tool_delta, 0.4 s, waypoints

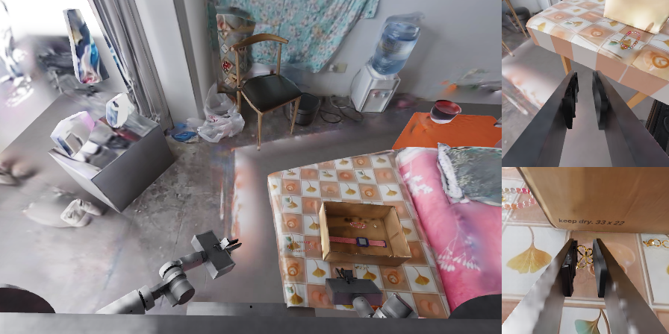R 358 1004 288, 2 69 72, 100 -1 -2, 15. L -56 945 381, 67 54 51, 60 0 -80, 14. Base. Camera 1046, 0 77 64, 100 0 0

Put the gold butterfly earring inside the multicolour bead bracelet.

R506385504485488517497 L500500500500500500501 B500500500
